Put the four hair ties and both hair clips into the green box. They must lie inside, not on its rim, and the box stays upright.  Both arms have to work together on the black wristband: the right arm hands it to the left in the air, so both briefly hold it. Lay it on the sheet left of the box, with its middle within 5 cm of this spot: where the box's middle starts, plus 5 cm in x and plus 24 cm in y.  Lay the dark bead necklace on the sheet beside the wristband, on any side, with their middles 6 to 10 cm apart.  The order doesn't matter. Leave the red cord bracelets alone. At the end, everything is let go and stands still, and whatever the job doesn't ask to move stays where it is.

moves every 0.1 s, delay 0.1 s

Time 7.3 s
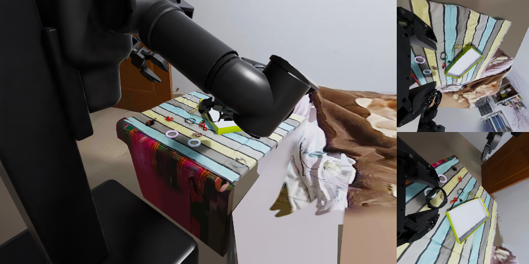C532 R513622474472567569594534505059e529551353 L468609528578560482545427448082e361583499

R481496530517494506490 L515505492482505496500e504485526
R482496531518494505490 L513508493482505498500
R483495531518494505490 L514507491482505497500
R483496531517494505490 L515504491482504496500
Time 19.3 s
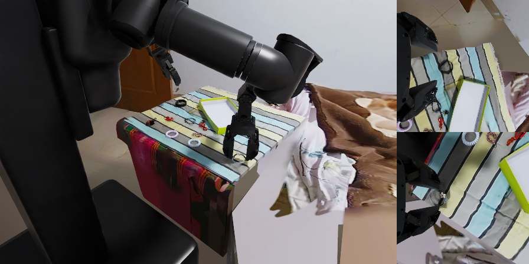C532 R538649442499600499598500483047e543548380 L472628558530594518551500414078e381551533

R502481509
R502494505
hold
hold
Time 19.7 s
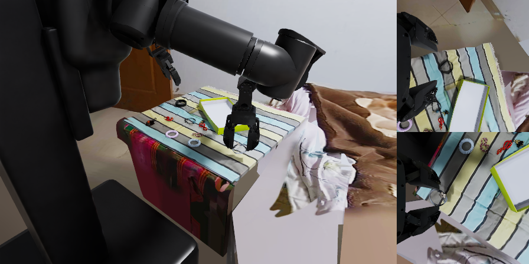C532 R538643445500600500599500483047e544546382 L472628558530594518551500414078e381551533

hold
R500499510500499500490
R501499519500498499490
R501498530501498499490
R501498534502498499490
R501498536502497499490
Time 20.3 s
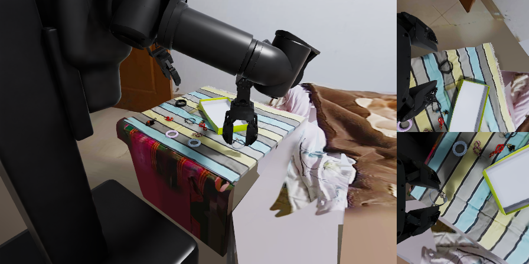C532 R538642454501600501599499486047e544548390 L472628558530594518551500414078e381551533

R501498535502497499490e501495531
R501497536502497499490e501492532
R504497536501497498490
R502498535501498499490
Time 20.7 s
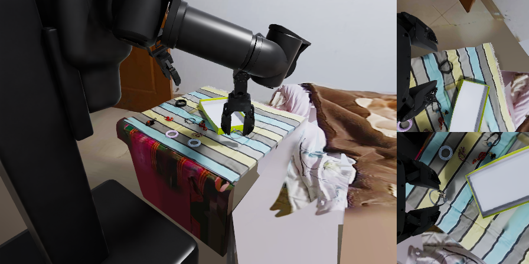C532 R538641469502600504600498490047e543547402 L472628558530594518551500414078e381551533

R501498535502498499490
R502498535502498499490
R501497536502497499490e494489532
R501498535501497499490e493486533
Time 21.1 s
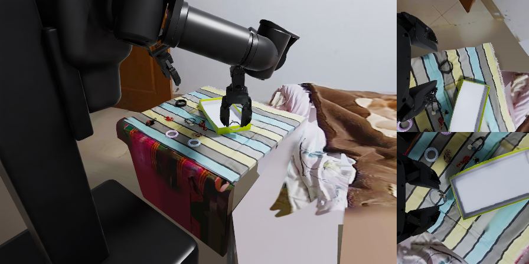C532 R537641484502600507600498494047e540547415 L472628558530594518551500414078e381551533

R504498535501497498490
R503503534502498498490
R502507533502498498490
R501507519
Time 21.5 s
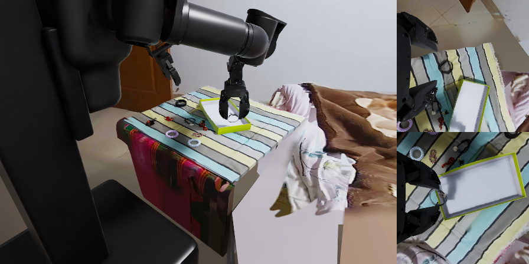C532 R538641498504599509600496499047e536543428 L472628558530594518551500414078e381551533

R501511512
R503516509500500499490
R500517509501499500490e492500511
R500514505e495500508
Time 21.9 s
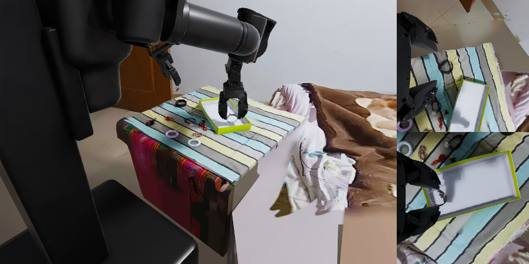C532 R538646505504599511600496500047e532544434 L472628558530594518551500414078e381551533

R503511502
R501509502
R500510500
R500509499
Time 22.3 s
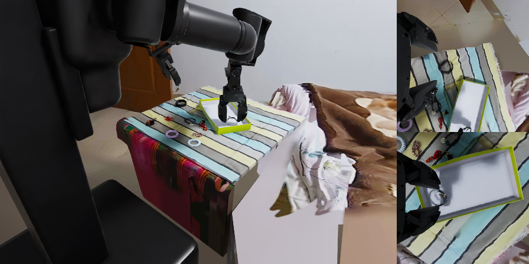C532 R538650506505599511600495500047e530544436 L472628558530594518551500414078e381551533

R500508499
R500507499
R500505500
R500505500500499500515
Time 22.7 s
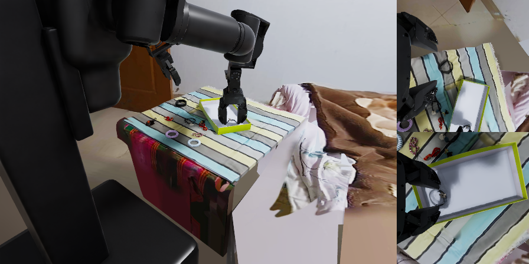C532 R538652506505599511600495500047e529545437 L472628558530594518551500414078e381551533

R500505500500499500515
R499504499500500500513
R499503499500500500507
R499502499
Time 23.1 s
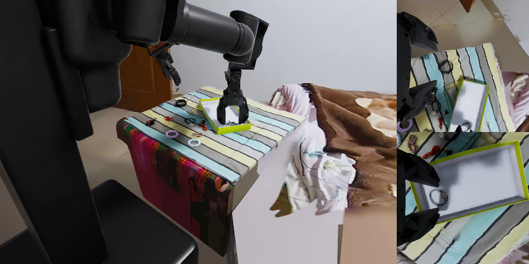C532 R538653506505599511600495501059e529546437 L472628558530594518551500414078e381551533

hold
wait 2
R496493497
R492485494
R484479489499501500509
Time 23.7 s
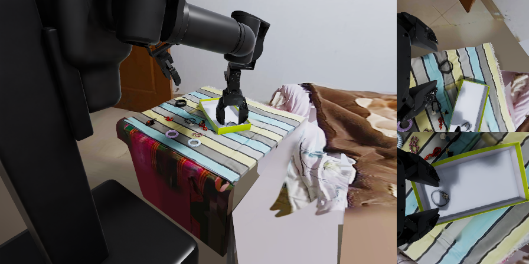C532 R537652505505599511600495501060e530546435 L472628558530594518551500414078e381551533

R479477487499502501509
R475481484499502502507
R475486482499503501500
R473492481498503501500
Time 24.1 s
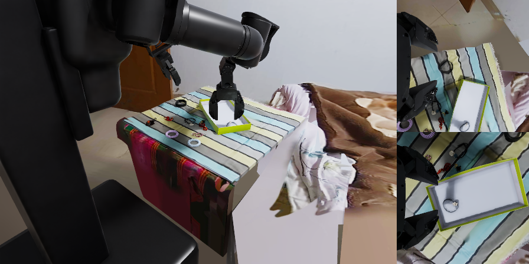C532 R529644498505600508600495497069e534546429 L472628558530594518551500414078e381551533

R473495481498502502500
R473497480499502502500
R474497480499503501500
R473498479498503501500
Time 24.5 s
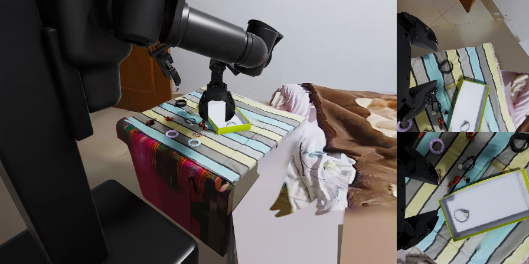C532 R519642490503600506600497492069e537549422 L472628558530594518551500414078e381551533

R473499479498502501500
R473501478498502502500
R473502479498502502500
R483501487
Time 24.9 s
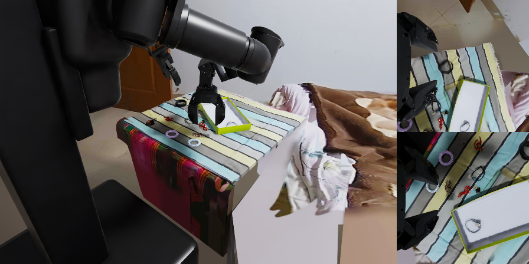C532 R508641482502600503599498488069e538552416 L472628558530594518551500414078e381551533

R486502489499501501500
R487503489499502500500
R485504488498502501500
R487503490
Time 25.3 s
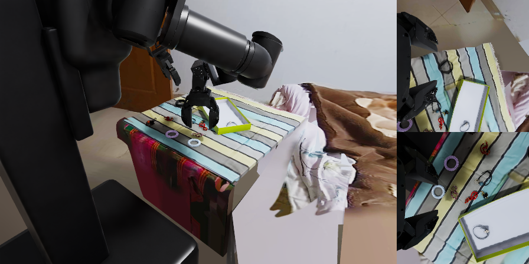C532 R502642477501600501599499486069e538554413 L472628558530594518551500414078e381551533

R492503493
R493503494
R494503495499501500500
R495503496e502496501
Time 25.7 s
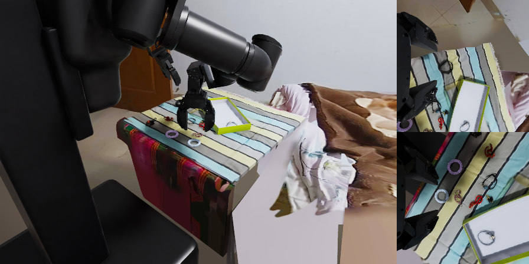C532 R499643474501600500599500485069e538555412 L472628558530594518551500414078e381551533

R495502496e503495501
R497501496
R496502496
R497501498
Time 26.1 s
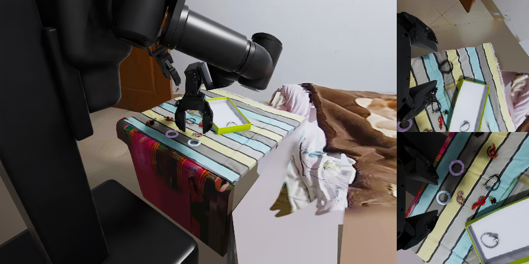C532 R497644473500600500599500484069e538554412 L472628558530594518551500414078e381551533

hold
hold
hold
R501509500
R501517500500501500500
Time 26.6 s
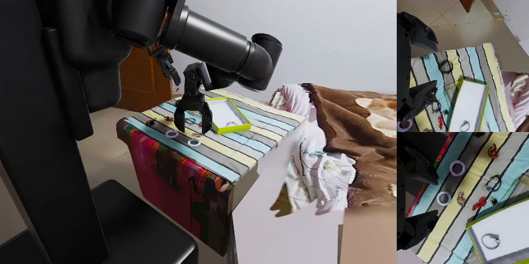C532 R497645472501600500599499484069e538555412 L472628558530594518551500414078e381551533

R500522499
R500522499
R500517499
R500512499
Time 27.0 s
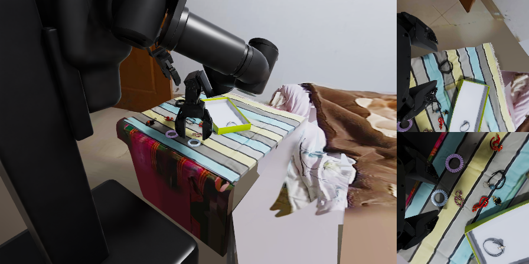C532 R497653473501600500599499483069e536558412 L472628558530594518551500414078e381551533

R499507500
R499505500
R499502500500500501460
R500501500500500500460
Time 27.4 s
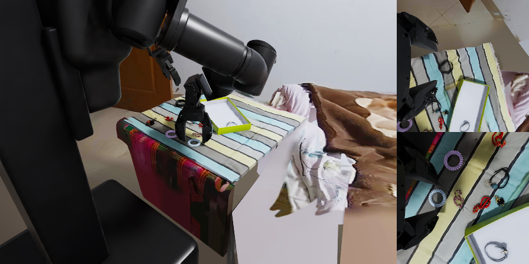C532 R497655472500600500599500483067e535559413 L472628558530594518551500414078e381551533

R501501500500500500460
R501501500500500500460
R501501499500500500460
R501501499500500500460
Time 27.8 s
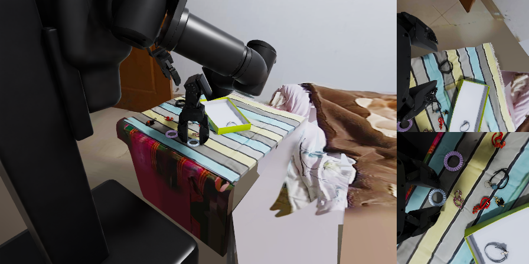C532 R497655473500600500599500483048e535559413 L472628558530594518551500414078e381551533

R502488501
R502474502
R505467510
R507467513
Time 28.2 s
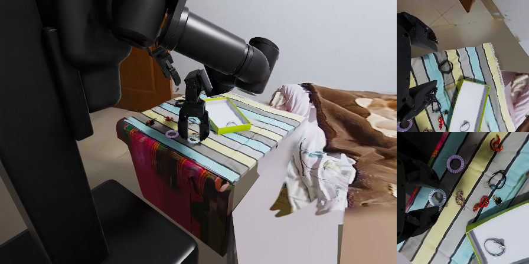C532 R497649473500600499599500483048e537557412 L472628558530594518551500414078e381551533

R506480509
R503493505
hold
hold
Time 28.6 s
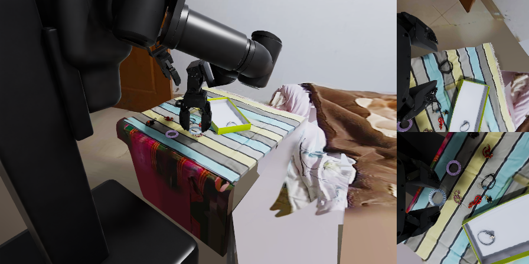C532 R498643475500600500599500483048e538554414 L472628558530594518551500414078e381551533

R505499508500504500490
R509498516501508500490
R515497525502513499490
R517497529502516499490
R518497531503516500490
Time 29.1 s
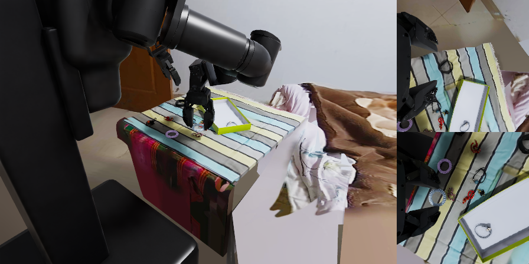C532 R502642482500600501595500470048e537553415 L472628558530594518551500414078e381551533

R518496531503516500490
R518496531503517500490
R517496532503516500490
R518497531502516500490
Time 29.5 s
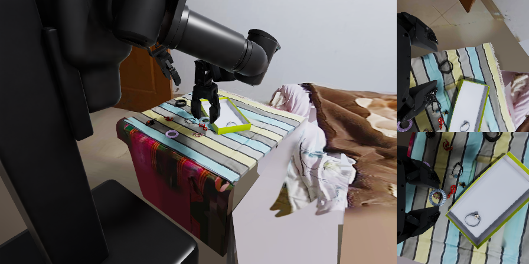C532 R509641494501600505586502449048e536554419 L472628558530594518551500414078e381551533

R518496531502516500490
R518498531503517500490
R518499531503517500490
R516505529502516500490
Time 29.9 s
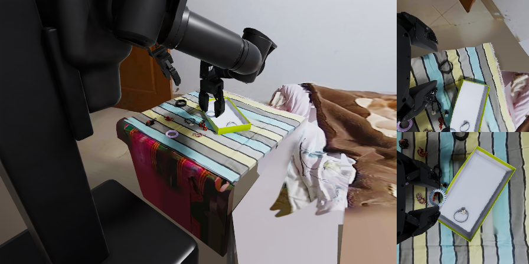C532 R516640507502600508572504430048e533554425 L472628558530594518551500414078e381551533

R515510527502515500490
R510508516501510500490
R508511510501508500490
R506514510501507500490
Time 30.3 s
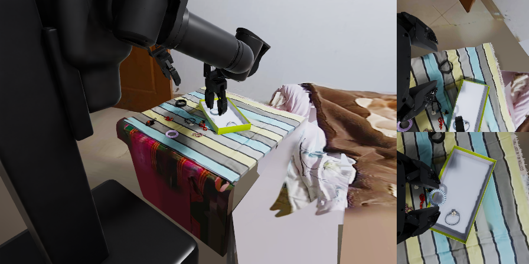C532 R521643516504599510558506419048e529555430 L472628558530594518551500414078e381551533

R505515509501507500490
R505512507501505500490
R504510504
R502509502
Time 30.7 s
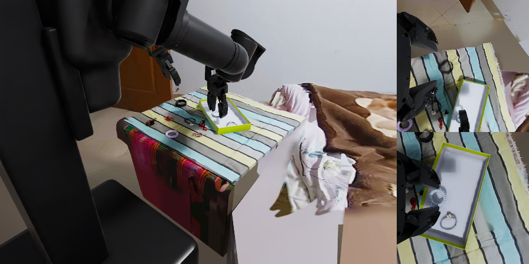C532 R523648519505599511552507415048e526557433 L472628558530594518551500414078e381551533

R501508501
R501507501
R501507502499501500490
R501506502
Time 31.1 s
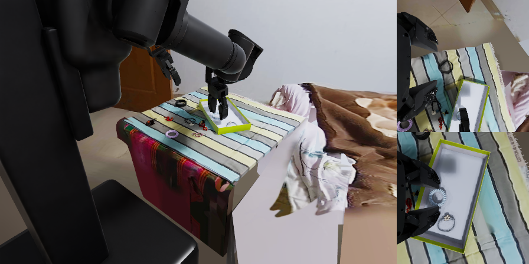C532 R523651520505599511551507414048e524557435 L472628558530594518551500414078e381551533

R501504501500500500515
R501504500500500500515
R501503500500500500513
R500501500500500500507
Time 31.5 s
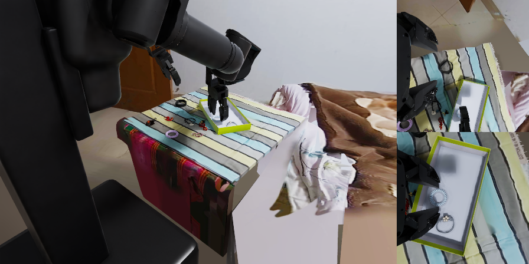C532 R524653520505599511551507414058e523558436 L472628558530594518551500414078e381551533

hold
hold
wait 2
R497493497
R494486493
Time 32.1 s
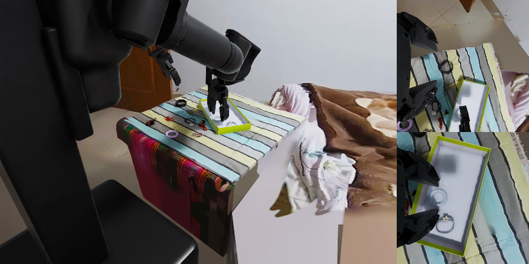C532 R523653520505599510551506414062e523558435 L472628558530594518551500414078e381551533

R488478487500502501485
R483474481499504502485
R479478478499505502488
R478483477499505502495
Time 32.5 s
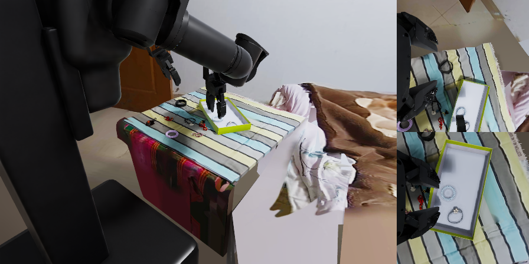C532 R520644513505600508546505411051e528559427 L472628558530594518551500414078e381551533

R477490475498506503500
R478493474498506502500
R477497473498506502500e508501482
R479499475498505502500e508497485
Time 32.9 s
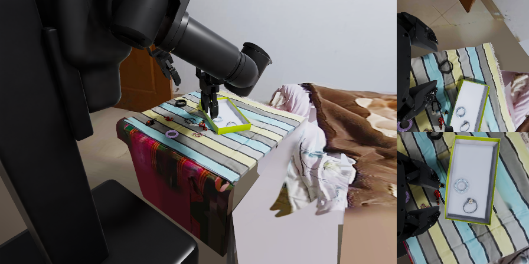C532 R512641502503600504537503407048e531561418 L472628558530594518551500414078e381551533

R488499484
R489501487499502501500
R489503485499503501500
R489504485499503501500e506494495
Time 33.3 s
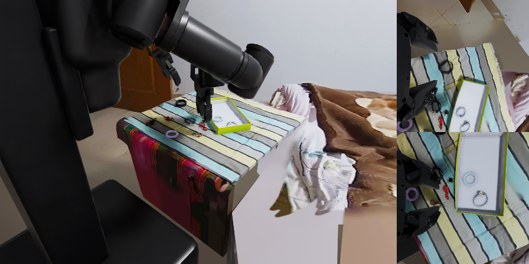C532 R506641495502600502532502405048e533561414 L472628558530594518551500414078e381551533

R491502488499502501500e507490499
R498500494
R497501496500501500500
R497502495
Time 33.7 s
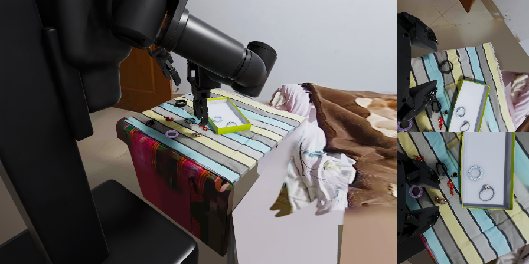C532 R504642491501600501530501404048e535559413 L472628558530594518551500414078e381551533

R496503494499501500500e505491503
R497504495e506488505
R499502497500501499500
R498502495
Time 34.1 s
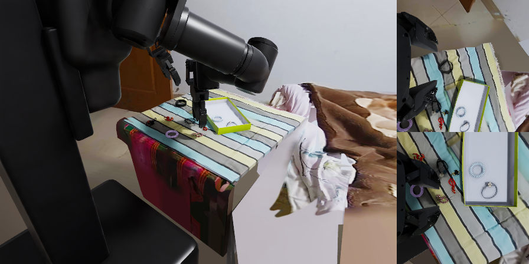C532 R502643489501600500528500404048e536557413 L472628558530594518551500414078e381551533

R497502496499501501500
R498502497e503493503
Re503493503
R502499501
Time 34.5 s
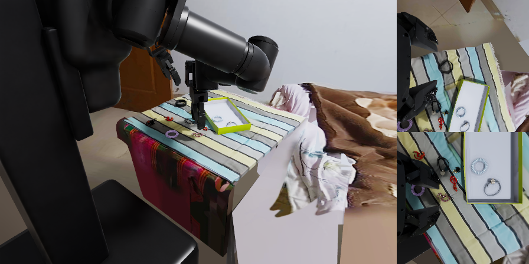C532 R501644487499600499526499404048e537556413 L472628558530594518551500414078e381551533

hold
hold
R501508501
R501516501
R500522499
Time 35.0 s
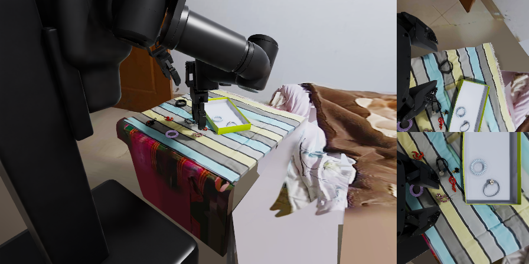C532 R502645488500600500527500404048e536556414 L472628558530594518551500414078e381551533

R500523498
R500518498
R500513499
R500508500e500497504
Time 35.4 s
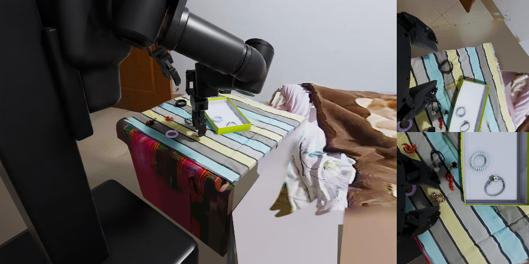C532 R502653488500600500527500404048e535558415 L472628558530594518551500414078e381551533

R500505499e502495503
R502502500501500499460
R501500501501500499460
R500500500500500500460
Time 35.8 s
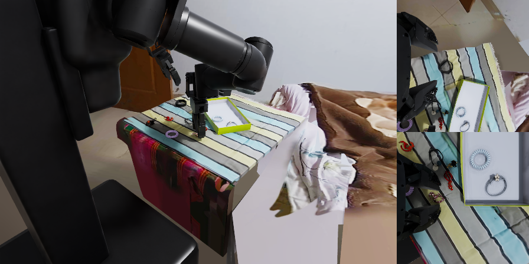C532 R502654488500600500527500404040e535558415 L472628558530594518551500414078e381551533

R500500499500500500472
R500500500500500500472
R500500500500500500471
R500494500
R500487500
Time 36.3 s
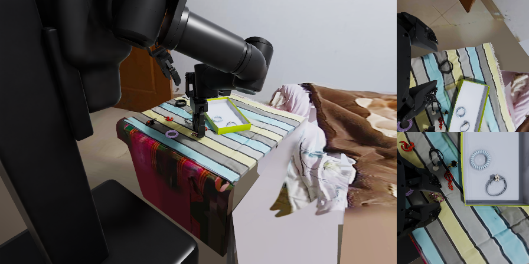C532 R501654488500600500527500404029e535557415 L472628558530594518551500414078e381551533

R501474501
R501465501
R500469503
R499477503
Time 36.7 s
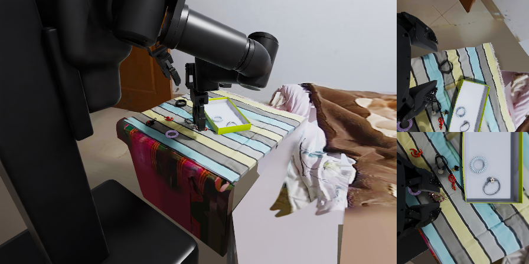C532 R502644487500600500527500404029e537554414 L472628558530594518551500414078e381551533

R499489501e504490502
R500496501e503492503
hold
hold
